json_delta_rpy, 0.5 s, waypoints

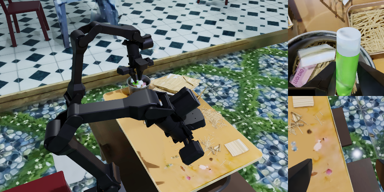R 280 -318 225, 60 -14 -79, -22 -98 0, 60. L 331 240 103, 2 -28 -96, -98 -18 3, 18. Camera -88 -734 839, 33 71 -62, 91 -42 0

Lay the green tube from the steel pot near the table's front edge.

{"right": {"position": {"x": 0.0, "y": -0.3, "z": 0.0}, "rotation": {"roll": 0.0, "pitch": -0.1, "yaw": 0.0}}, "left": {"position": {"x": -24.3, "y": -89.7, "z": 28.8}, "rotation": {"roll": 5.9, "pitch": 7.8, "yaw": 2.4}, "grip": 0.16}}
